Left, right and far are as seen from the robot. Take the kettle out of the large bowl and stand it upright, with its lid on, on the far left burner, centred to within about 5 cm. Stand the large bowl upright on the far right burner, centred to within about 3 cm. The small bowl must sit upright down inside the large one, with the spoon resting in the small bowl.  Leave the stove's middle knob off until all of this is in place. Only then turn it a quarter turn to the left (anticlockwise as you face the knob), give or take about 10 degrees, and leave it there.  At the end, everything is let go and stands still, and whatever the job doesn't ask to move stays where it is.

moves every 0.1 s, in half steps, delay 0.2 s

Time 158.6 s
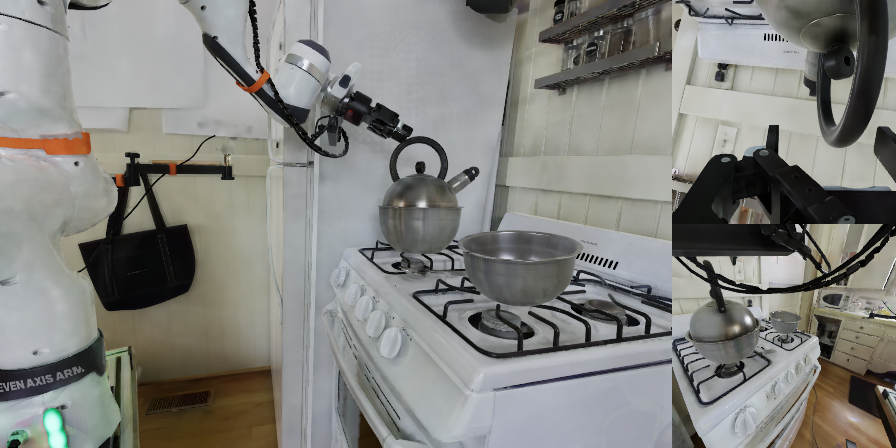C510 R547482457589545491502515599070e422435366

R550500516510508493500
R536488511510506493500
R524482509508506494500
R520478508507506493500
R519478506507506493500
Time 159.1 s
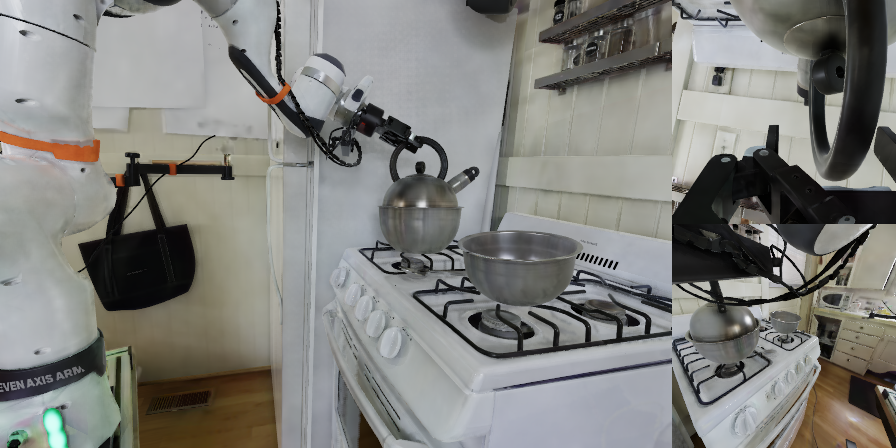C510 R554487460589544490504513599070e432438367

R519480503507506493500
R517486505505506494500
R513494504506504497500
R507500504
hold
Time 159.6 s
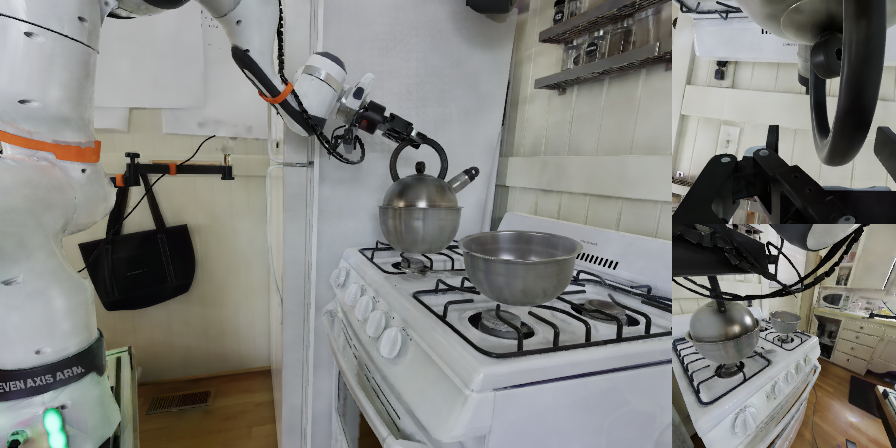C510 R556484460590542489507511599070e433438368

hold
hold
R496498499
R496498499
R497498497
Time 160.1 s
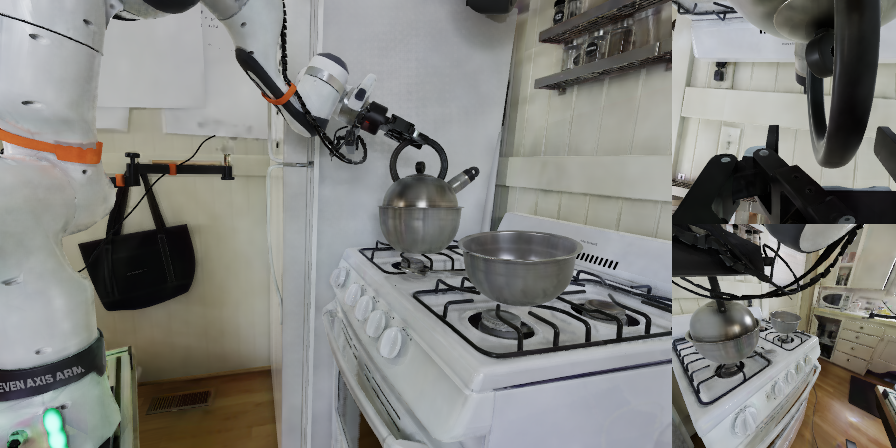C510 R557485461590542489508509599070e435439368

R498498496
R498498496
R498498496
R498498496
R498498496
R498498496
R498498496
R498498496
R498500496
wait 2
R499504499
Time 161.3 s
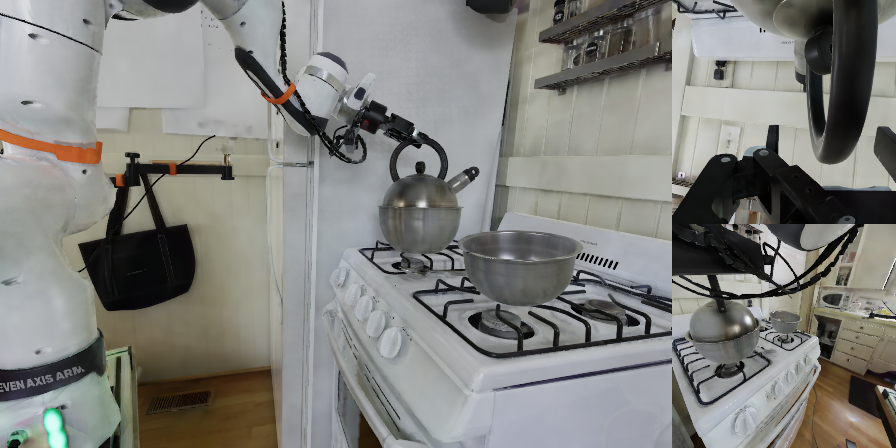C510 R557484461590542489508509599070e435439368

R499504499
hold
hold
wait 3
R500500500500500500460
R500500500500500500460
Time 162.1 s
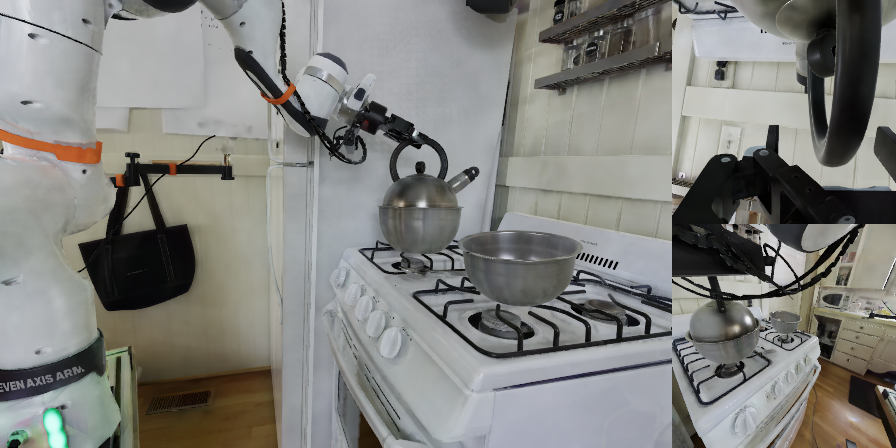C510 R557485460590542489508510599070e434439368

R500500500500500500460
R500500500500500500460
R500500500500500500460
R500500500500500500464
R500500500500500500474
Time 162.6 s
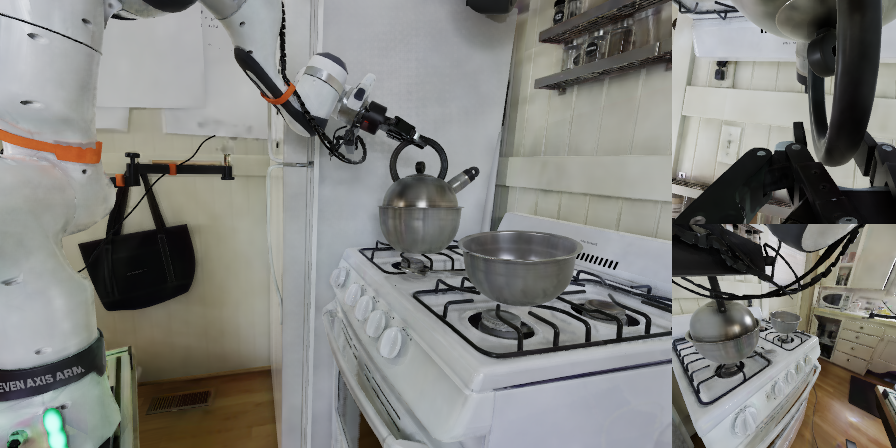C510 R557485460590542489508510599031e434439368

R500500500500500500483
R500500500500500500483
R500500500500500500483
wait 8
R501484499
R501466499
R504440493503498503490
R507414490507496504490
R516376488510492504490
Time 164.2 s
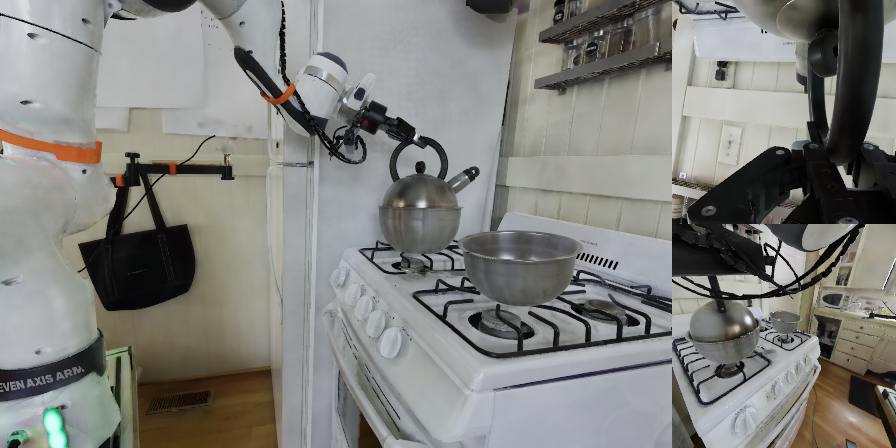C510 R557484460590542489508509599017e434439368

R525344488513488504490
R551358501511484500490
R576384515508480497490
R592420527505478494490
R605452539504478498490
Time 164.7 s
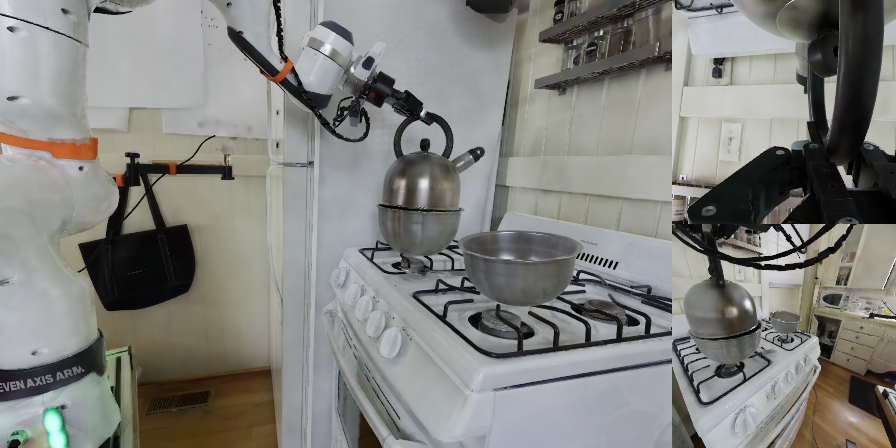C510 R560469457588547495505503600017e431437366

R614466548504476498490
R620470556504476496490
R597468548503480494490
R597468548501482493490
R600464551501480490490
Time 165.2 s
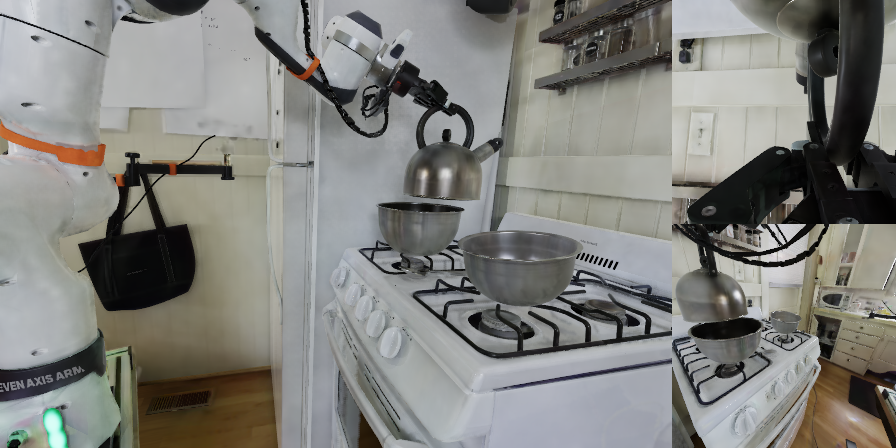C510 R574465460588547505494500600017e441441366

R608460553502478489490
R592462544501484490490
R598468541501484490490
R604470544501482490490
R614470548502480489490
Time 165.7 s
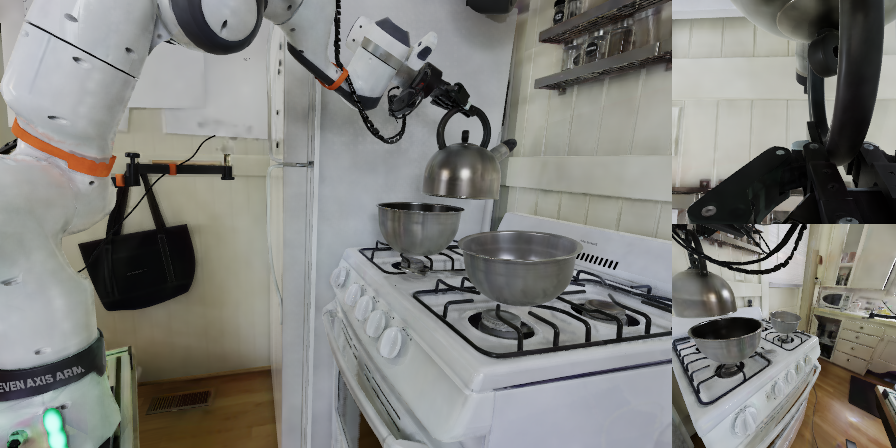C510 R587464466587547514485500599017e454450369

R595474538504484490490
R591502534504486493490
R586524533503486494490
R583538533501486496490
R569554528501490496490
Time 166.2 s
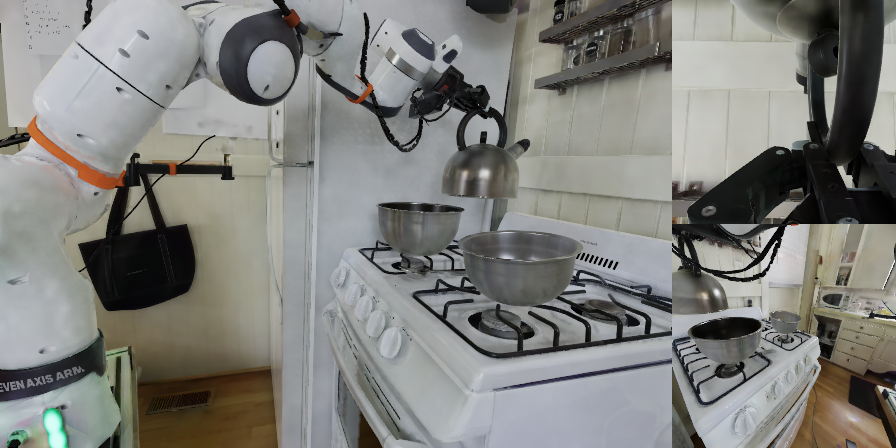C510 R600465472587545521476500597017e465462375

R555568520501494499490
R540576515
R529546510
R524544509501498496490
R521542506
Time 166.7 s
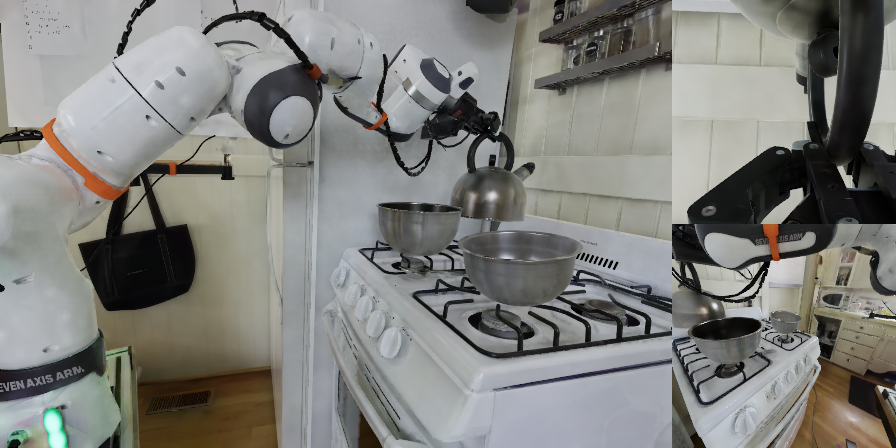C510 R609480475584548525472500596017e471473380

R519546506503500497490
R516540506
R513534507
R510526507501500496490
R510520507
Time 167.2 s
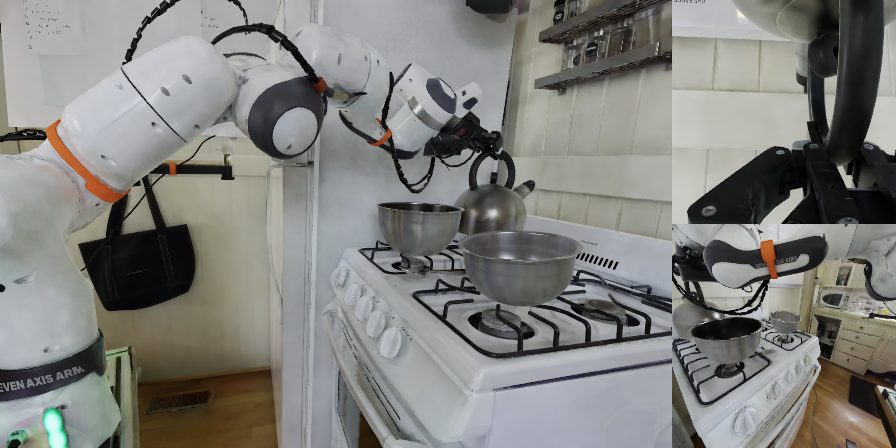C510 R611491475583549525471500596017e473477380

R509514505
R509510505503500494490
R509508505503500494490
R509506505501500493490
R509508505501500493490
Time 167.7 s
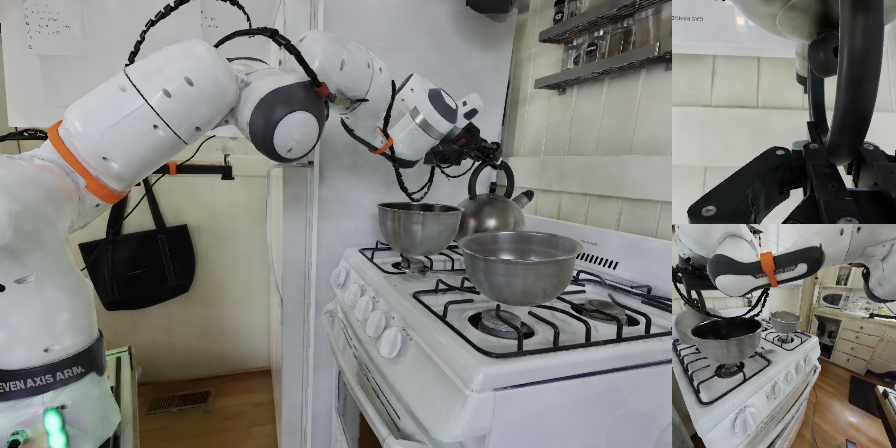C510 R612497476583551525471500596017e474478380

R507512504501502493490
R507510504503502494490
R507510504
R506510503
R506510503
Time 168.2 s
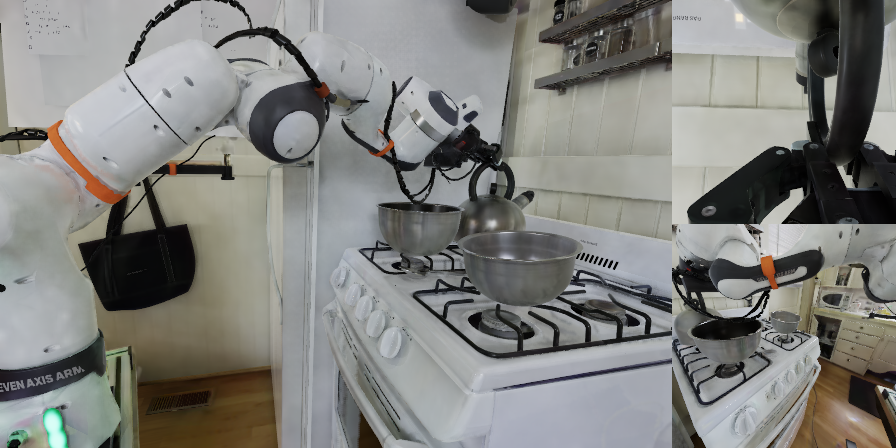C510 R612497476583549526471499596017e474479380

R506510503
R506510503
R503508503
R503508503
R503508500
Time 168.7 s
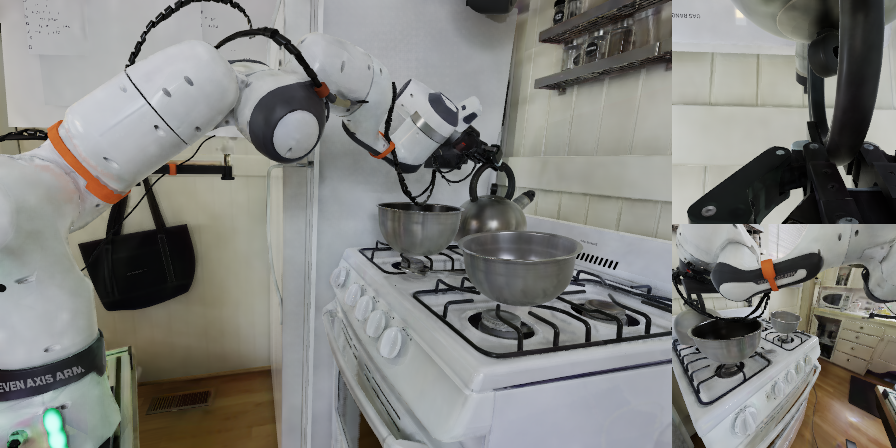C510 R612497476584548526471499596017e474479380

R503508500
R503508500
R503506500499500501531
R503506500499500501531
R500506500499500501531
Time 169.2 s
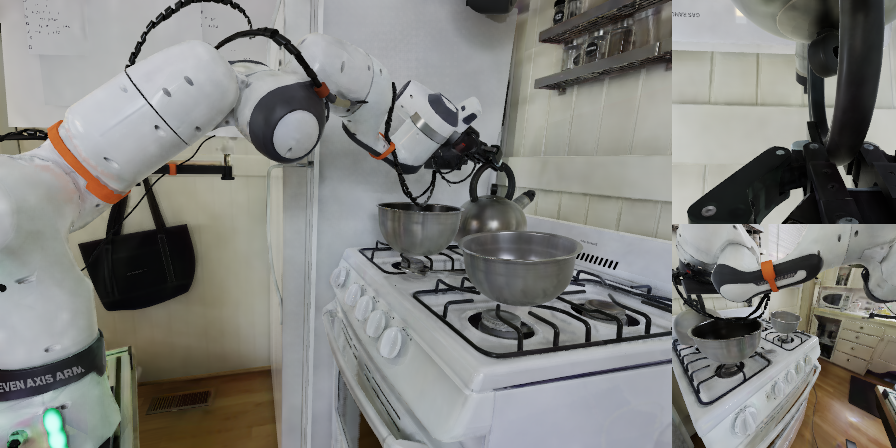C510 R612498476584547526471499596017e474479381

R500500500500500500521
R489482498500500500512
R479466494
R453448484
R428436472500500503500
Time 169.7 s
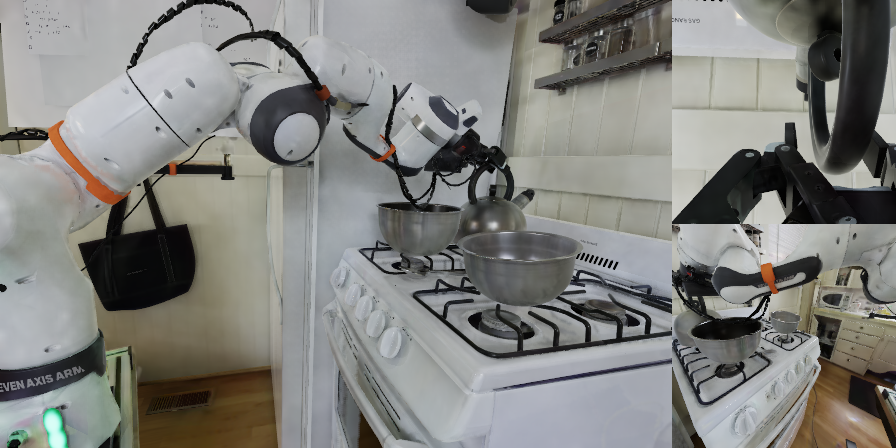C510 R613499476584548525471499596048e474478380

R394454444503502514500
R368476414507506525500
R349512386509508535500
R336538368509510541500
R327558360508510545500
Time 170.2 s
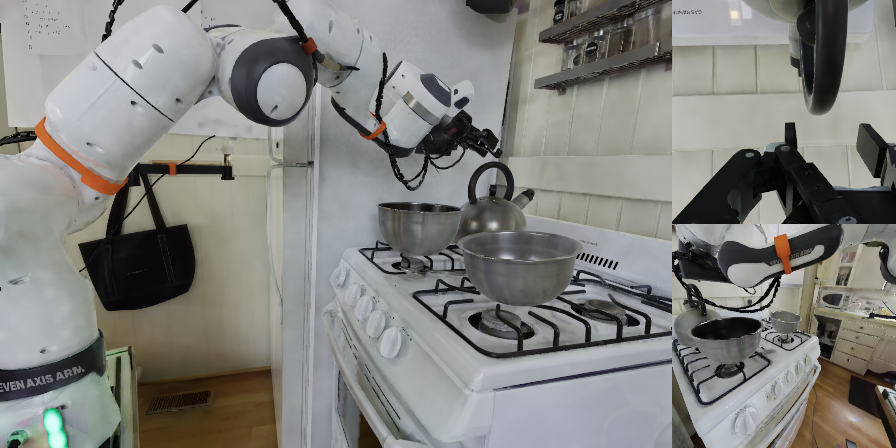C510 R603488472582549528472492596048e468466373

R321568357508510545500
R320570359505510542500
R323570359503510541500
R337564370500510535500
R367558391495508526500
